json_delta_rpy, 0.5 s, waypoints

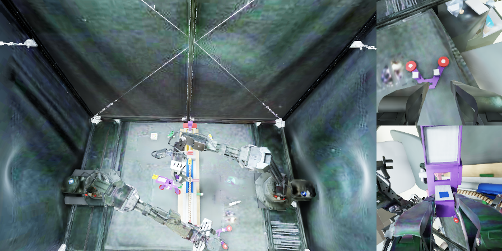R 8 53 232, -69 17 -71, 68 -18 -71, 22. L -242 -131 74, -18 -66 -73, -92 38 -12, 33. Camera -208 17 1216, 45 -1 -89, 2 -100 2

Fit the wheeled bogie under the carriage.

{"right": {"position": {"x": 0.0, "y": 0.1, "z": 0.3}, "grip": 0.00}, "left": {"position": {"x": 3.4, "y": -6.4, "z": -18.3}, "rotation": {"roll": 0.8, "pitch": 7.2, "yaw": 5.0}, "grip": 0.53}}
